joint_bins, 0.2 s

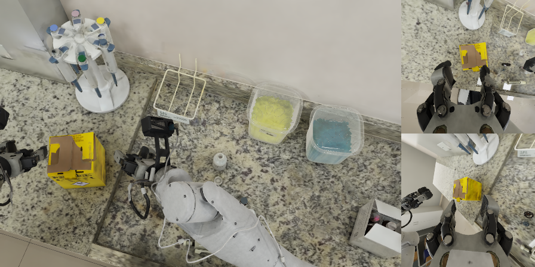R joints -21 -87 31 -93 1 51 40, 441 214 225, 39 76 -52, 38 -64 -67, 60. L joints 122 -18 -154 -128 3 39 -76, 378 423 253, 63 2 -78, 24 -95 18, 60. Camera 173 -39 1146, 37 11 -92, 28 -96 0

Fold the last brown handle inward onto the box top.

done
